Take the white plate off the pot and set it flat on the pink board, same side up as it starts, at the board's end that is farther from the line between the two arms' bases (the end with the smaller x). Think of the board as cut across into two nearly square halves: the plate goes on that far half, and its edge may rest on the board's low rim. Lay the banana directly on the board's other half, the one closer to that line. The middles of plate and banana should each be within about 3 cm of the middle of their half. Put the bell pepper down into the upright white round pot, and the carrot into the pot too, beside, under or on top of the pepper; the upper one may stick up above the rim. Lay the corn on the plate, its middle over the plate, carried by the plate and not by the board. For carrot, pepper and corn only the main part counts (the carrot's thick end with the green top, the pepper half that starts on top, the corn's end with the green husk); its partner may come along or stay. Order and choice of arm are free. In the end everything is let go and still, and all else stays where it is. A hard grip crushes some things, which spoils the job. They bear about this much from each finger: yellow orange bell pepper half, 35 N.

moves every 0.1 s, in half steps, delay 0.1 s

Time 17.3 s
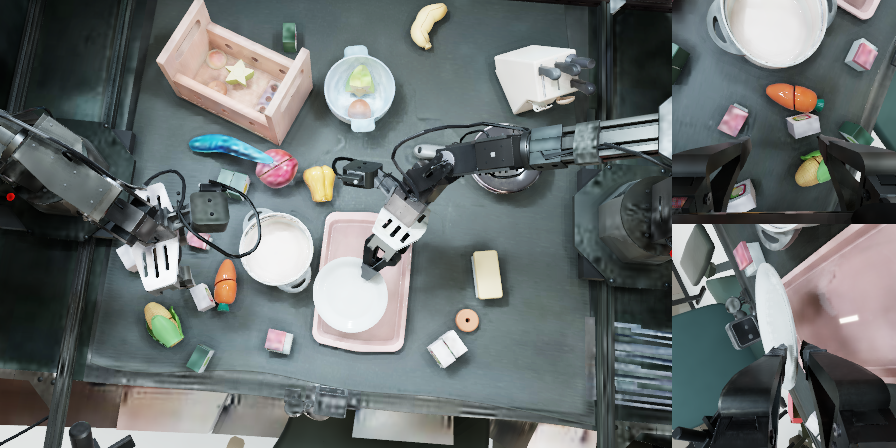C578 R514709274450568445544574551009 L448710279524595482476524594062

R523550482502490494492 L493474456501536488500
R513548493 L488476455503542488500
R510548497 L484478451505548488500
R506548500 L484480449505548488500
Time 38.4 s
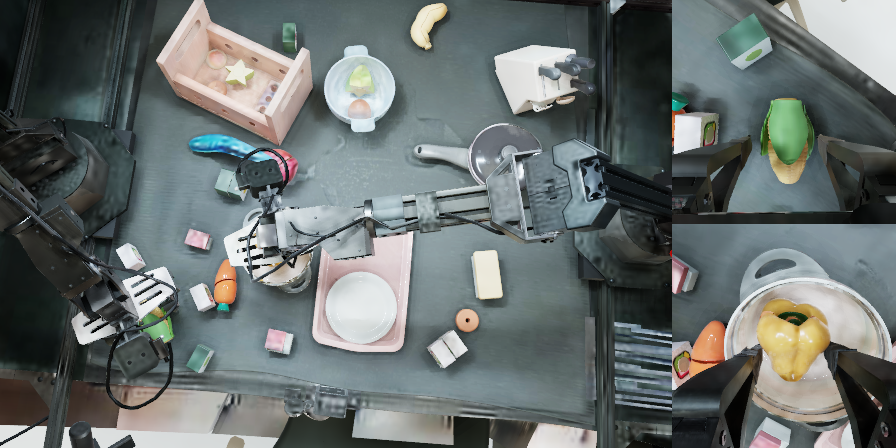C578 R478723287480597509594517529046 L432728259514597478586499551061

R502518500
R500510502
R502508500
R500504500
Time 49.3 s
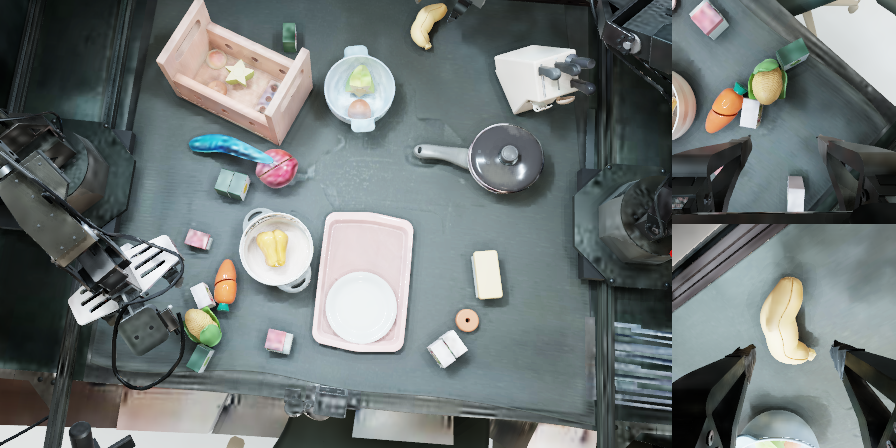C578 R548718390501600500580500440056 L438709267515597479581500558061

R498510506
R498508502
R496506502
R498508504
R498506502
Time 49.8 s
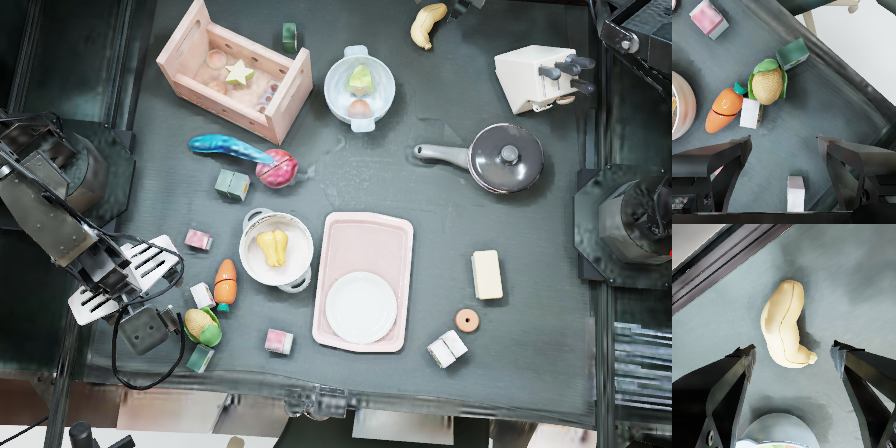C578 R548719391501600500580500440056 L438709267515597479581500558061

R498506502
hold
hold
hold
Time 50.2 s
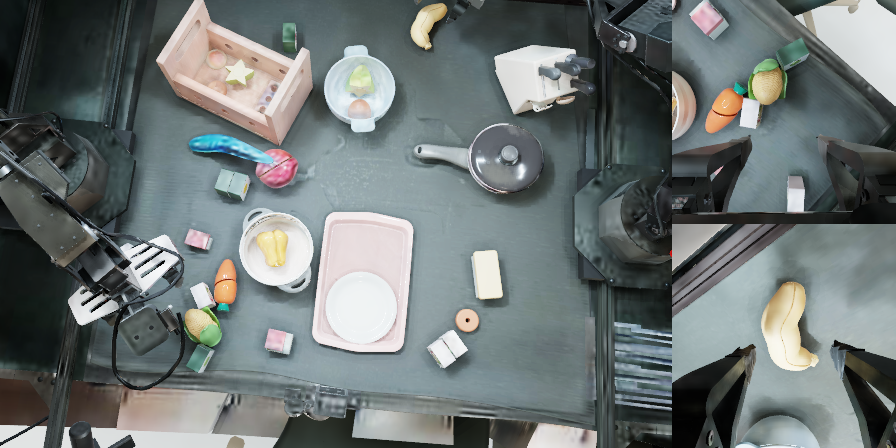C578 R548720391501600500580499440056 L438709267515597479581500558061

hold
L512502503508516499494
L525504506514530501494
L535504507516538503488
L543504509516536503488
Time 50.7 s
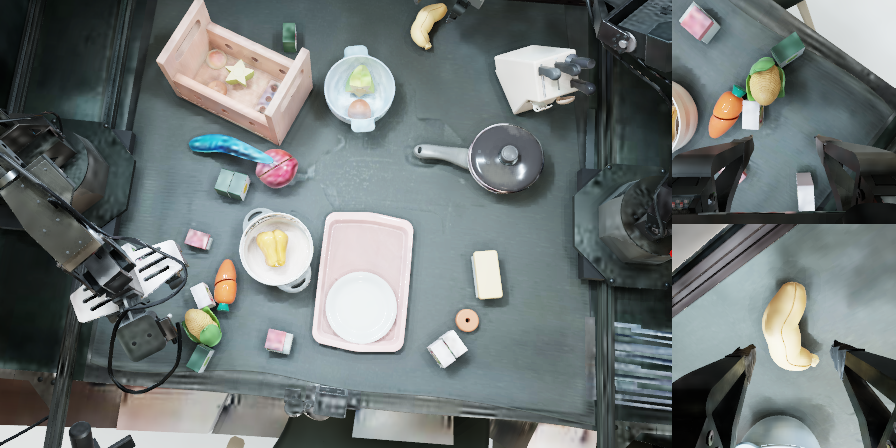C578 R548720391501600500580499440056 L440710267512598482589498546056

L543504509516536503492
L541504509518536503500
L541506509518538503500
L541508507516538503500
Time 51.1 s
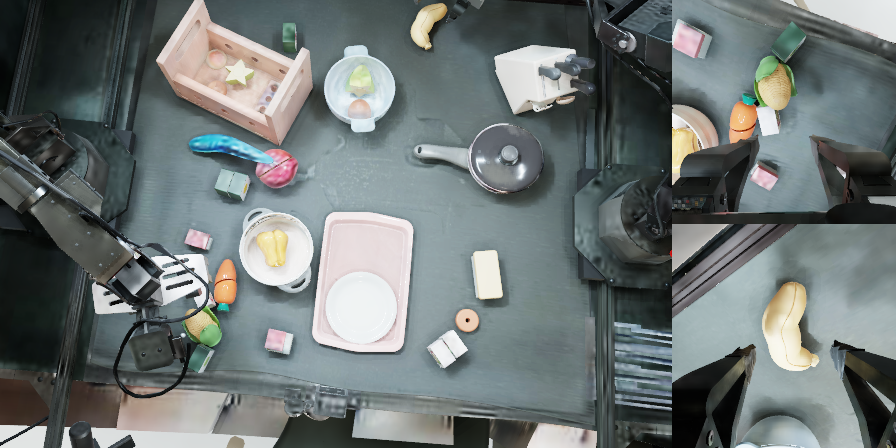C578 R548720391501600500580499440056 L445711269507599490597496526047

L541508509516538501500
L541510511518538501500
R490506499500486500500 L541512509518538503500
R482514497500472500500 L539512509518538503500
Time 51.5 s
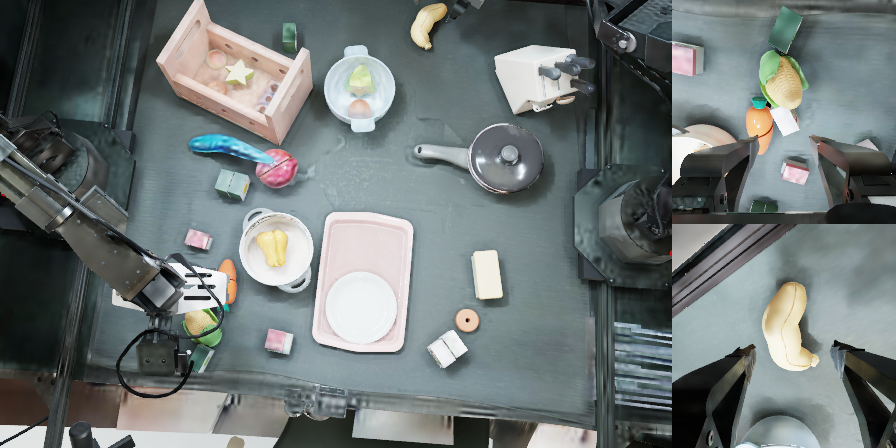C578 R548720391501600500580499440056 L451714270504600499600496499047

R482526495500476500500 L535512511516534501500
R487530493500488500500 L529512510512528501500
R489528493 L525508508510522501500
R493524491 L520506504506514500500
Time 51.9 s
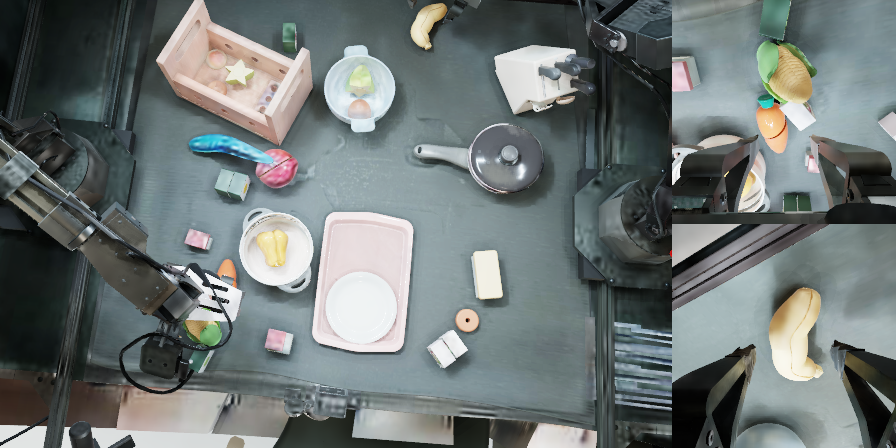C578 R546723392500600500586500449056 L456717272504600509597499474047

R495522490 L518506505504510500500
R497524488 L514506505504508500500
R497524486 L514508503504508500500
R497524486 L514508503504508500500
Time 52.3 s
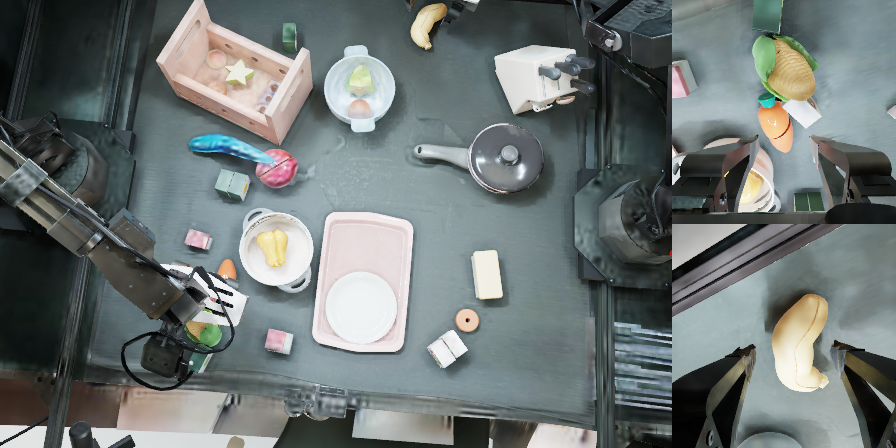C578 R546726393500600501586500449056 L457719272504599512594500467047

R497524486 L514508503504508500500
R497520486 L512504503
R497512486 L510500501
R497508486 L508498499
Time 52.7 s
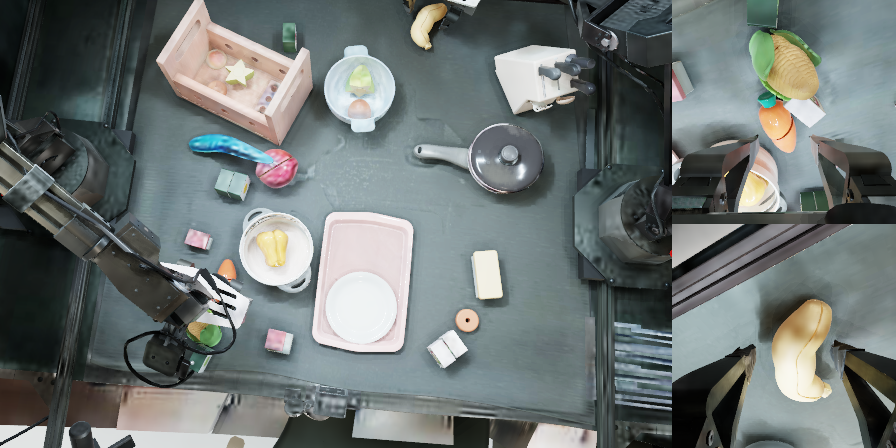C578 R546729393500600501586500449056 L458720273504599514593501463047

R497506486 L508498499
R497506486 L508496499
R499506488 L506498500
R497504490 L504498500
R498502494
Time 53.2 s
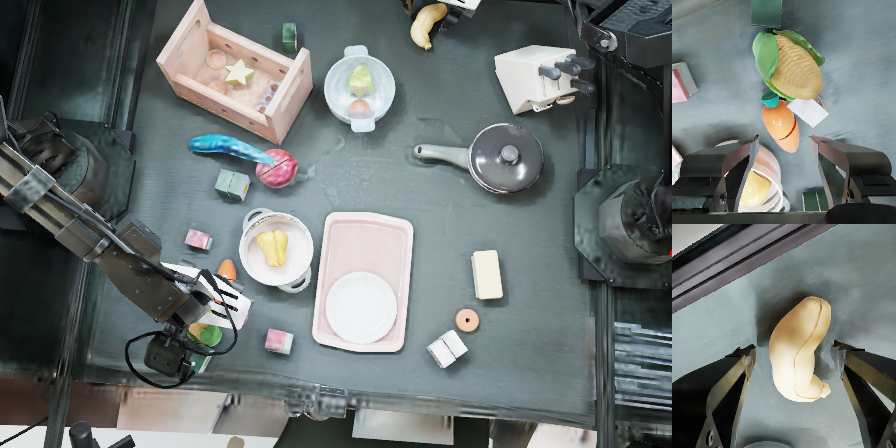C578 R546730392501600500587500450056 L459720273505599514593501463047

hold
hold
hold
R500500500500500500494
R500498500500500500494
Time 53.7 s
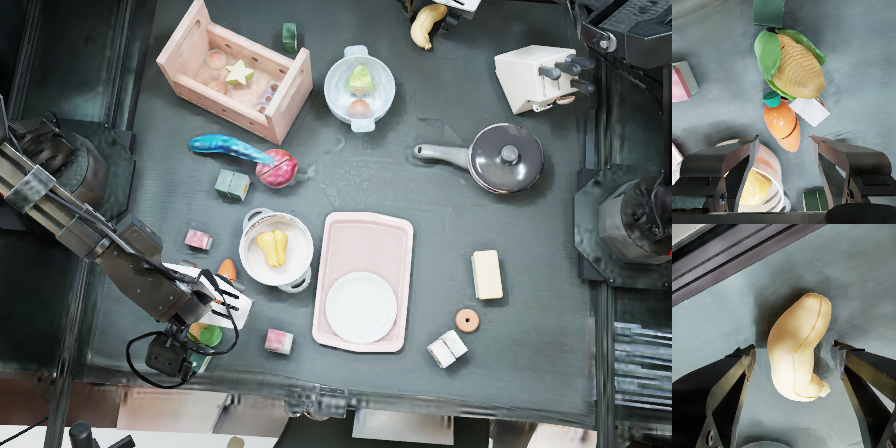C578 R545730391501600500587499450055 L459720273505599514593501463047

R500498500500500500488
R500498500500500500488
R500500500500500500488
R500498500500500500488
